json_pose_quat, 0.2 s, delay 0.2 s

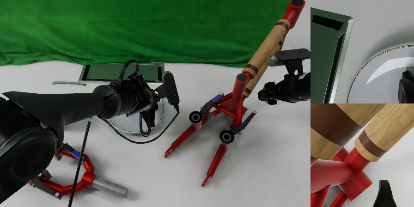R 455 -292 111, 59 9 -80, 18 -98 2, 48. L 484 37 34, 62 -16 -77, -77 -26 -58, 10. Camera 33 40 536, 67 -3 -75, 0 -100 3
{"right": {"position": [0.455, -0.292, 0.111], "rotation": [0.017, -0.945, -0.089, -0.315], "gripper": 0.048}, "left": {"position": [0.484, 0.037, 0.034], "rotation": [0.144, -0.729, 0.593, -0.311], "gripper": 0.010}}

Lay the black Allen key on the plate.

{"right": {"rotation": [0.018, -0.945, -0.089, -0.315], "gripper": 0.049}, "left": {"position": [0.484, 0.037, 0.033], "rotation": [0.143, -0.730, 0.592, -0.311], "gripper": 0.040}}
